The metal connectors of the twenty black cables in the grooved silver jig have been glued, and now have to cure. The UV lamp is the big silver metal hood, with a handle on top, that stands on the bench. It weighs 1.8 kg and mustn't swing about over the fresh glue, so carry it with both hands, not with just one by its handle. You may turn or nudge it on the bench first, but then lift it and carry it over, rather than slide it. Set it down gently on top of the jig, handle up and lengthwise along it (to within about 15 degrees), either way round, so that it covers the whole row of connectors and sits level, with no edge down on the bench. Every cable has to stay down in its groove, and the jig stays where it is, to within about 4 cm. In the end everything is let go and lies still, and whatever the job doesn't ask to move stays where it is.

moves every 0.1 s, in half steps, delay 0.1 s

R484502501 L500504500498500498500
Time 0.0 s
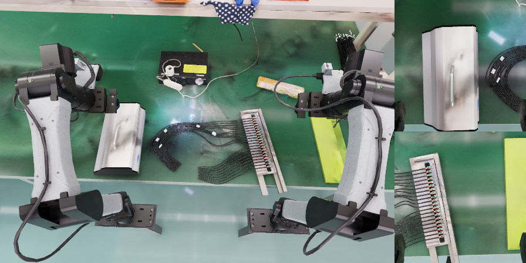C563 R584644341501590544600502495098 L426644348503588547600498498098

R468504502502500500500 L498510502496502498500
R440508503506500502491 L496518504492504494491
R424506502510504501491 L496526504490506493491
R416500502514508503495 L496532504486506491495
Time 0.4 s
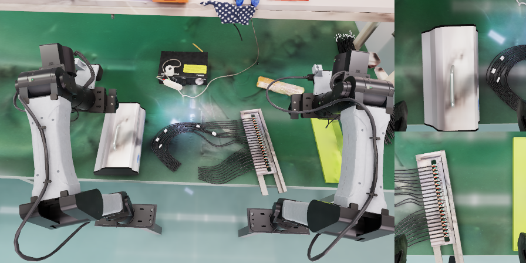C563 R577647341499591543600502499092 L425644348503589546600497498093

R442492505514510501500 L500526500490506491500
R446496509514514503493 L502526500490506491493
R442500511514514503493 L500528498487506489493
R424504508516512505500 L500532500485508489500
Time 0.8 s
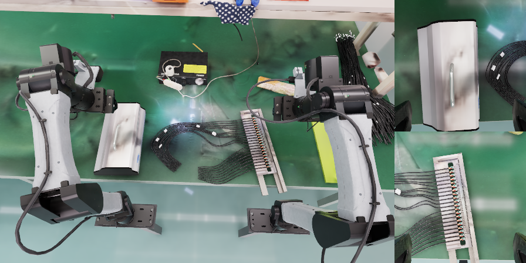C563 R565648341498589546600502499085 L424648349507591542600494496086

R444496507514512505500 L500528498487506489500
R446494509516514507493 L502528496489506489493
R440494511518514507493 L504526494489506487493
R422502510518512507500 L502530496487506487500
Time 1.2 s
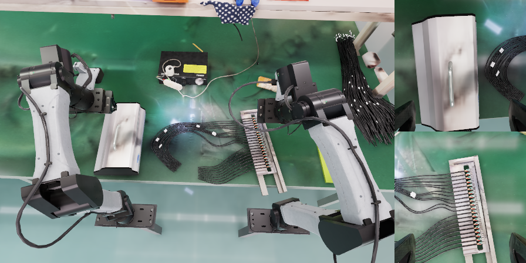C563 R554650342497587550600504499079 L423651350511592537599491494079

R442498509514512507500 L504526498489506489500
R447498513516514509493 L504526496487506487493
R441502515516514509493 L504526496489506487493
R423510514514512509500 L502528496487506485500
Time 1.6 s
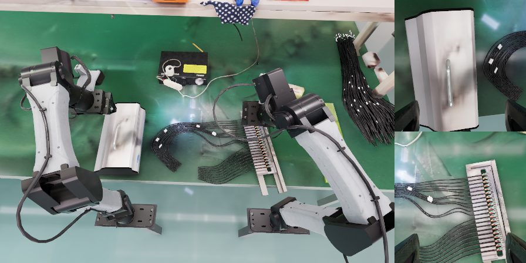C563 R542650341495584554600507499072 L423655350515593533599487493073

R439508513512510509500 L504524496489506487500
R441508515515512511493 L504524494489506487493
R437508513515512511493 L504524494489506485493
R419510512515510513500 L504528492489504483500
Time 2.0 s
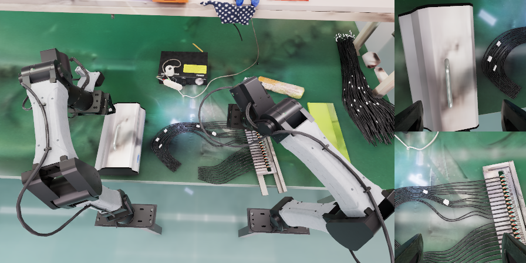C563 R531653342492581558599511499066 L422658351519593530598483491066

R437508515513510511500 L506524494489504485500
R439508513513510511493 L506524492489504485494
R432508511515510513493 L506522494491504484494
R416512508515508515500 L504526494489504483500
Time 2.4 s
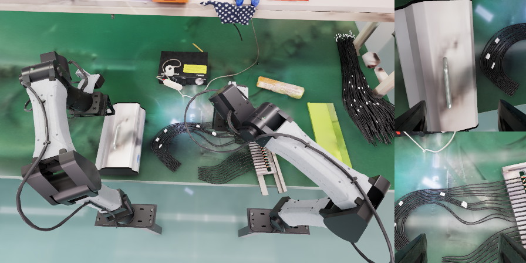C563 R519655342488578561599516499059 L422661351524593527597478491060

R436512509513508513500 L506522494491504484500
R436510511513510515494 L506522494491504482493
R432508511515510517494 L506522492491504482493
R416512508515508517500 L506524492491504480500
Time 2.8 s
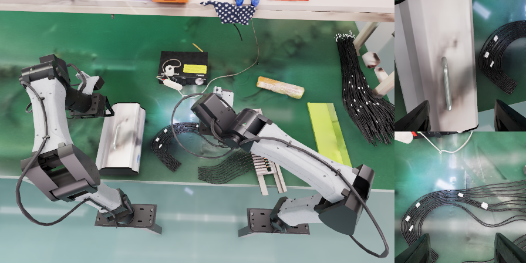C563 R508658342484575564598522499054 L421664351528593524596473490054

R434512509513506515500 L508522492491504482500
R434514509511508515493 L508522494491504482494
R430510507513508519493 L508520494491502482494
R414514504513506521500 L506524492491502480500
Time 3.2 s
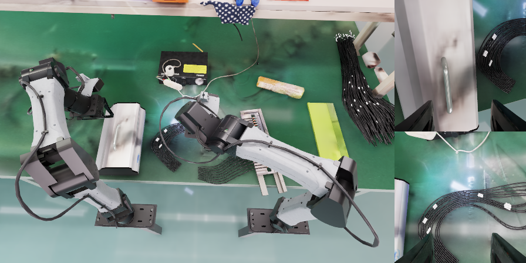C563 R496662342479572566596528500047 L420667351533592522594469490049

R430510505511504517500 L508520492491502482500
R432510507511506519494 L508518492491502480493
R428510506511506521494 L508518492493502480493
R414516502511504523500 L508520492493502478500
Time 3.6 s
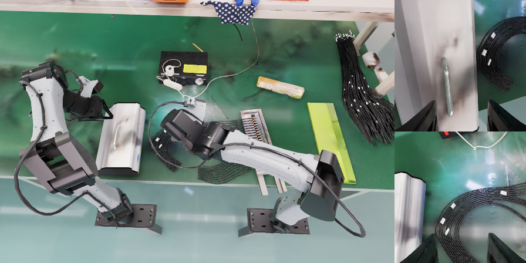C563 R485665341474568568594535501042 L420670352537591520593464490043

R430512501509504520500 L509518490493500480500
R430510503507504522494 L510516492493502480494
R424506504509506524494 L510518492493502480494
R410510500509504526500 L508520494493500478500
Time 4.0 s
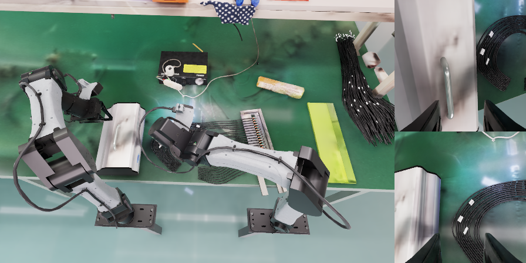C563 R474670340468565569591542502036 L419673351542589518591459490037

R424504500509504524500 L508516492493500480500
R424498502507504526500 L508516492493500478500
R420494504507504530500 L508514494495500478500
R406500501508502532500 L510518492493500476500
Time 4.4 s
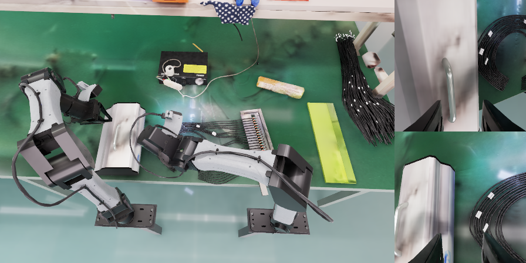C563 R463676339463562569588548503035 L418675352546587517589455491035

R422502498507502526500 L511514489493500478500
R422502496505502526500 L512514491493500478500
R418500498503502530500 L510514492495498478500
R404502497504502534500 L509516490493498476500
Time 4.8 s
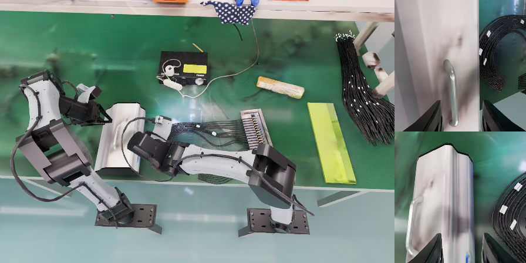C563 R452680338457558569583556504035 L418678352551585516586450491035

R424502496503500528500 L509514490493498478500
R425504492501500526500 L510512492495498478500
R430498494501500526500 L512510491495498478500
R426496494501498528500 L512510491495498478500
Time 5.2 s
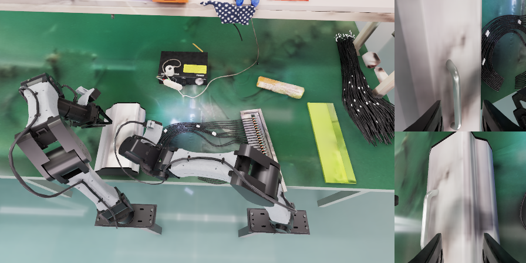C563 R442684337452554569577564504035 L417680352555582516583445492035

R433502491499498524500 L512508493495498480500
R443502491499498520500 L512506491495498482500
R450496493499498518500 L512504491495498482500
R460492492501498516500 L512502491495498484500
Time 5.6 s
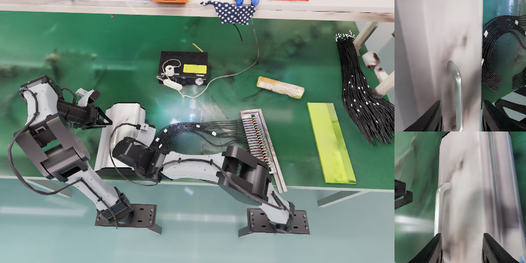C563 R434686337447550569572569504035 L417682352558580516581442492035

R464492492501498514500 L512504491495498484500
R466494492501498514500 L512502491495498484500
R463496490499496514500 L512502491495498484500
R465498490499496512500 L510502494495498484500
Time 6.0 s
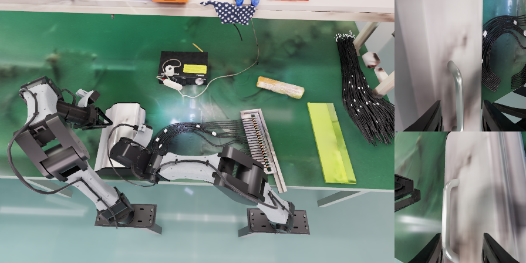C563 R431686337445548569569572504035 L417682352559579516580441492035

R463498490499496512500 L510502492495498484500
R468496492499498512500 L512502491495498484500
R474496491500498510500 L512500491495498486500
R478494491500498508500 L512500491495498486500
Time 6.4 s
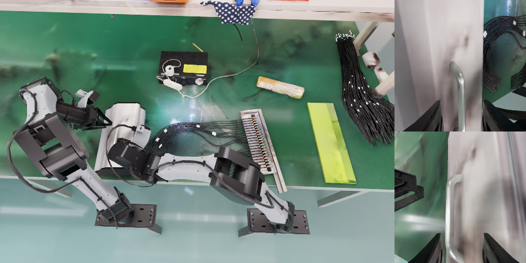C563 R429687336444547568567574504035 L417683352560578516580440492035

R480492493500498508500 L512500491495498486500
R482494493500498506500 L512500491493496486500
R482494493500498506500 L512498491493498488500
R486496493 L510496492496498492500
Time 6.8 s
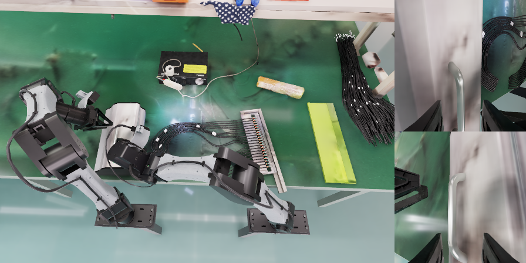C563 R428687336443546568566575504035 L418683351562576516578438493035

R490496495 L508496494
R496498498 L504496496
hold
hold
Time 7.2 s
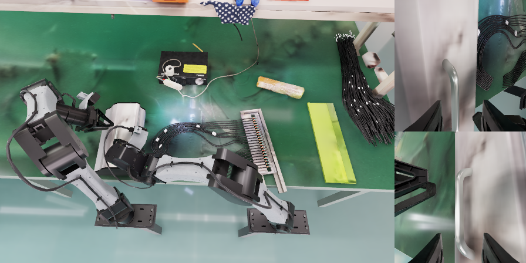C563 R426686335441545567565576505035 L419683351565575515576435495035

hold
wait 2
R486510509500500500495 L504516502500500502495
R475516515500500500495 L510534501500500502495
R477516515 L508534502
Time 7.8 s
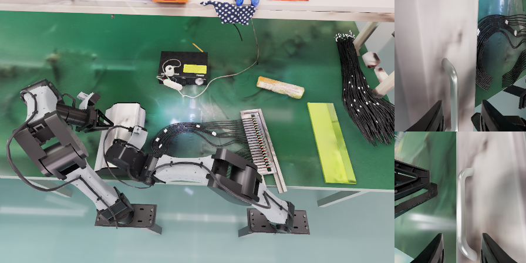C563 R425687335441545567564577505032 L419684350565574514575435495032

R483520521500500498495 L512530507
R489516525500500496495 L515524515506500504500
R489510523 L517520513504500504500
R491510522 L521514515506500504500
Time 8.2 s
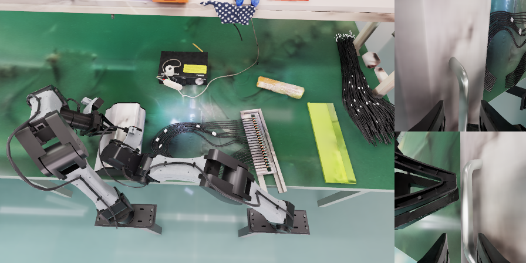C563 R420689336440544567563577505026 L421689349566574513575434497031

R493508522 L519510515506500504500
R493506520 L519506515506500504500
R493502518 L517502513506500504500
R493498518 L517500513506500504500
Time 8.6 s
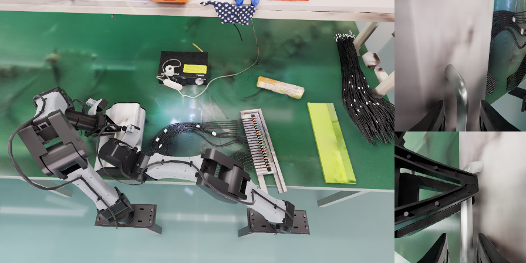C563 R418691338441545567564577505026 L423692350566574513575434496031

R497498514 L513500511504500504493
R499498512 L506502510504500504493
R503500512502500502487 L500502508504500504486
R505502514502500502487 L498504506504500504489
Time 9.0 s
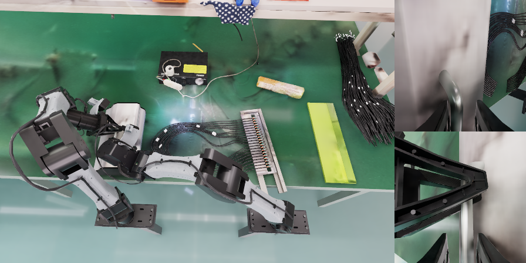C563 R418691339441546567565576505023 L425692350566574514575434496022

R505498512502500502479 L498504506504500504481
R504494510502500504486 L500500506502500502486
R504494510502500504488 L502498504502500500491
R504494510502500504488 L504498506502500500491
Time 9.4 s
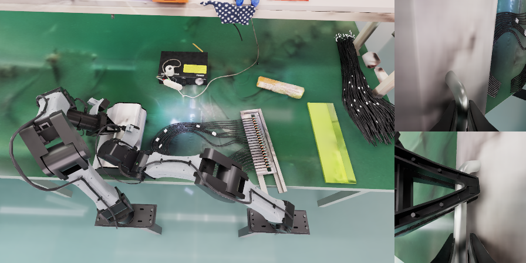C563 R418692339442547566566575504013 L424693351564575514576436494010

R504494510502500504488 L504498506502500500491
R504494510 L504498506
R504494510 L504498506
R504494510 L502498506
R504494510 L502498504
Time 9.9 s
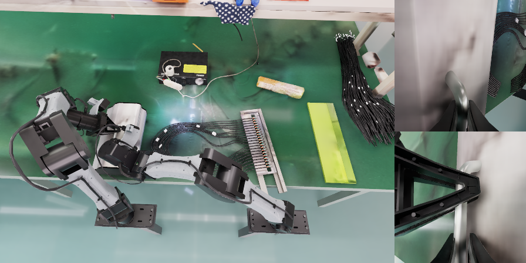C563 R418692339441546566566575505013 L424693351564575514576436494010

R504494510 L502498504
R504494510 L502498504
R504494510 L502498504
R504494510 L502498504
R504494510 L500498504
R504494510 L500498504
R504494508 L500498504
R504494508 L502498504
R504494508
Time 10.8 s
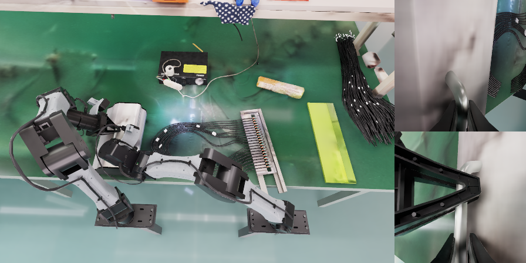C563 R418692339441546567565575506013 L424693351564575514576436494010

R502494504500500502490 L500496502
R500492500502500500490 L500492500
R500480500 L500480500
R500468500504500500490 L500468500504500500491
R502446500506498500490 L502448500508498500491
R504426500510498500490 L502428500510498500491
R514410495510496500490 L512412497510496500491
R524394493508496502490 L522394493510496500491
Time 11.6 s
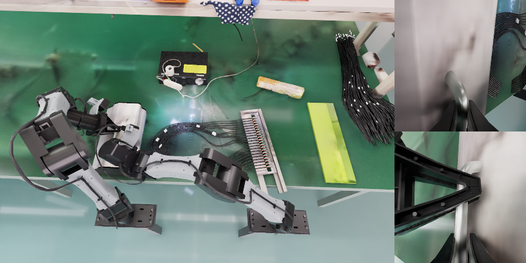C563 R418692339441546567566575507012 L424693351564576514577436494010

R522398495506498502490 L522396493510496498491
R520406497506500504490 L518404497514498493491
R514420501508502504490 L514416501516500493491
R512430503508502504490 L512426503516500491491
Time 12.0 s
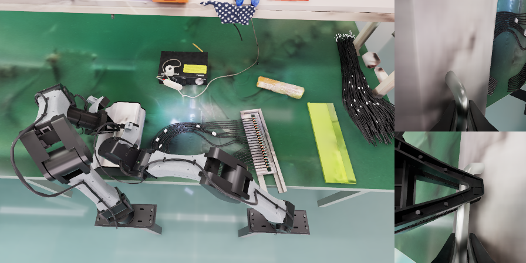C563 R419688338440547565567574508012 L425689350561578514579439498010

R512430503508504504490 L512428503516500491491
R512430503508504504490 L512426503516500491491
R512434503508504504490 L514430505516502491491
R510448505506504504490 L512444505516502491491
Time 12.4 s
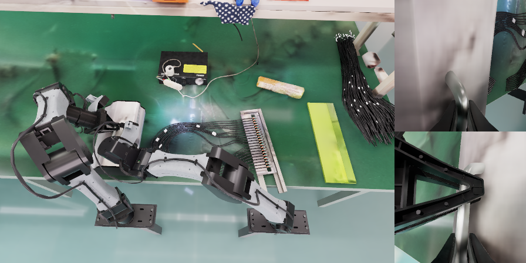C563 R419684338439546565566574510012 L425685349561578514579439498010

R508468506504504504490 L510466507512502491491
R504488506502506502490 L508488508510502492491
R500500506500504504490 L504498508506502494491
R498500506498504504490 L502500508506502494491
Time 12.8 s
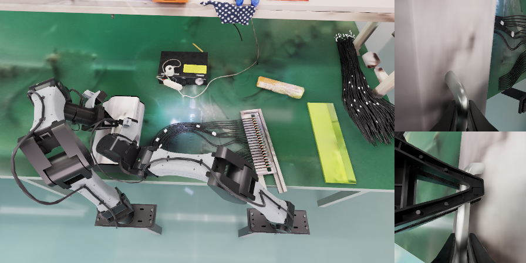C563 R421679338439544566567573512012 L426679349562577517578438495010

R498500506498504504490 L502502508504500494491
R498502506496502504490 L502502506504500496491
R498502504496502504490 L500502506
R498502504496502504490 L500502506
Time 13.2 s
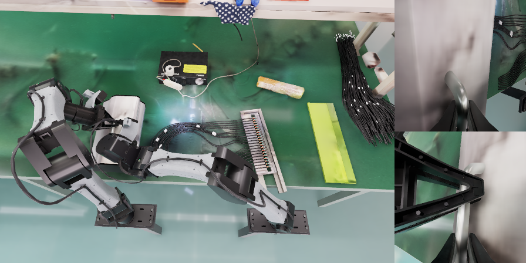C563 R421679338440544567567573512012 L426679349562576517578438493010

R498502504 L500502506
R498502504 L500502506
R498502504 L500502506
R498502504 L500502506
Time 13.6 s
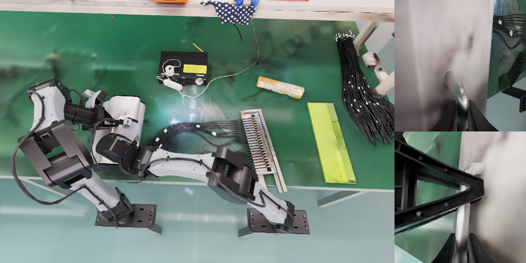C563 R421679338440544567566574511012 L426679349562576517578438492010

R498504504 L502502506
R498504502 L502502506498496496491
R498506502 L502502504498494496491
R498506502 L502502504498494496491
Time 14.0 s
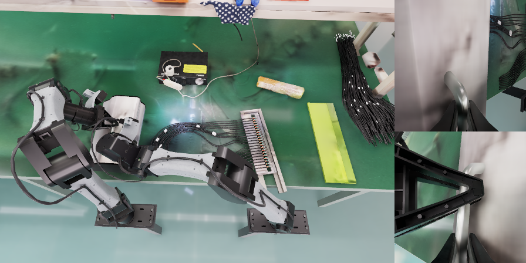C563 R421678338440544567565575509012 L426679350563576518578438491010

R498504500 L502502504498496496491
R498504500
R498504500
hold
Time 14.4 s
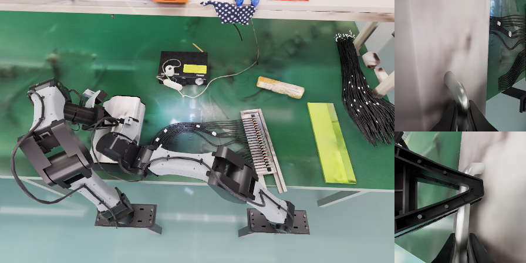C563 R421678338440544566565575509012 L426679350563575518577437491010

hold
hold
R506494496 L510492498
R514488493 L516484495
R539476484502496500490 L541472486498494498491
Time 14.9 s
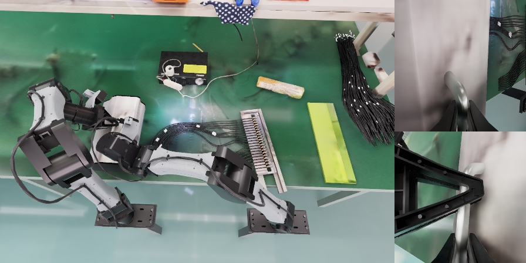C563 R421679339440544566565575509012 L426680350563575518577437492010

R567464477 L567458479500494498491
R565462475 L565458477
R573460472502494496490 L571452474504494498492
R575468470502494498490 L577460474506494498492
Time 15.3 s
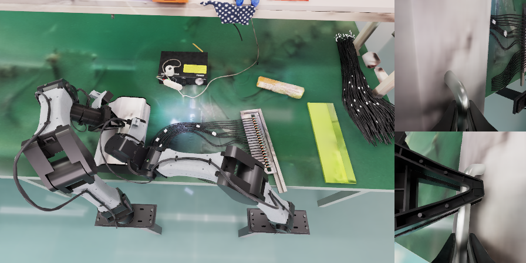C563 R428676337439543566565575510012 L433678348563576517577437495010

R584478468500492498490 L585470472504496498492
R592484467500492496490 L591476471504494496492
R593488469502492498490 L591478473506494496492
R587492472502490498490 L585484476506494498492
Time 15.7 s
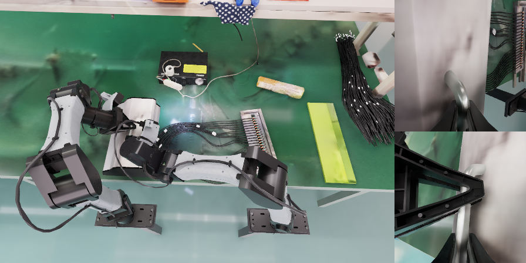C563 R440674332439544566566575511012 L445675344563575518577436497010

R587492476502490498490 L585484482506492498492
R589494480502490498490 L587484486506492498492
R589494482502490498490 L583484488508492498492
R589496484502492498490 L584484490508492498492
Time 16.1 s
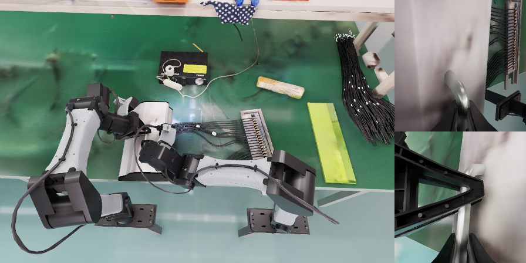C563 R454674328438545564566574513012 L459675340564574519576435499010

R587496486502492498490 L584484492508492500492
R586496490504492500490 L582484496510492501492
R588496496504494498490 L584484500512492499492
R592496497506494498490 L586482504514492499492
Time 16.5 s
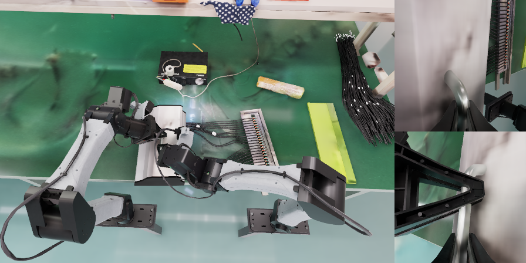C563 R467674325437547562567573513012 L473675336565574518575434502010

R588496502506494498490 L584480508516492499492
R592494505508496496490 L589476512518492499492
R595494509510496496490 L591474517520492497492
R595494511510496494490 L589476520522494497492
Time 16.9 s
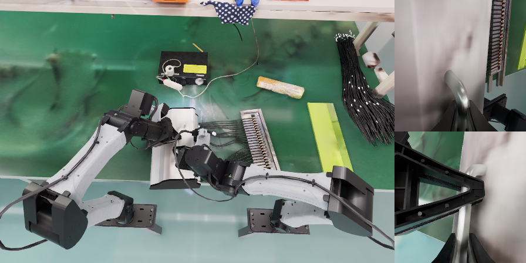C563 R480674323435548559566574514012 L485676334564574518575434506010

R599498517510498494490 L595478525522494497492
R601498521510500494490 L598476529524496497492
R599494523512500493490 L596472531526496497492
R599490527516502493490 L598464537530496497492
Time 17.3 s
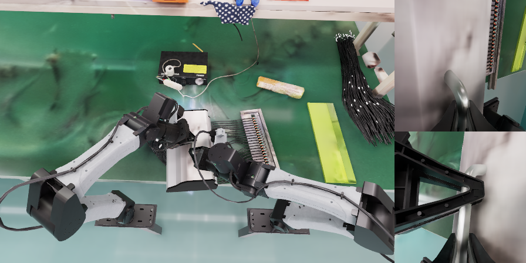C563 R494676322434550555567573513012 L499678333565574516574433510009

R602486531518502493490 L600460541532494496492
R598486533520502495490 L596460543534494496492
R600488535520502495490 L598460543534494496492
R598488535520502495490 L596460545534494496492
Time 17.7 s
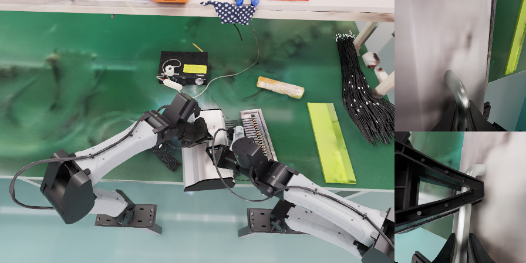C563 R508676323433552554567573514012 L512678335566574516573432511009

R594486533520502495490 L592458545534494496492
R594486535520502495490 L594458545536494496492
R596486537520502495490 L594456547536492496492
R590486536520500495490 L590456548536492498492
